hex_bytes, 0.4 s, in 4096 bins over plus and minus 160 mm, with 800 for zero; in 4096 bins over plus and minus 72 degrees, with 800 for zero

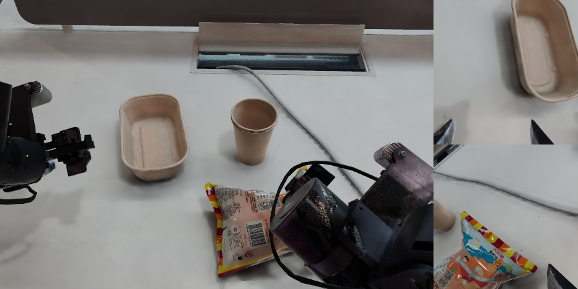R 161 453 308, 20 60 77, 78 38 -50, 88. L -216 491 422, 26 73 64, 94 -35 2, 56. Camera 599, 0 73 68, 100 0 0

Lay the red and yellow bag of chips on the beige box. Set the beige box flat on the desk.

6215D181360A72EA5E000A80922A798625F47819E4
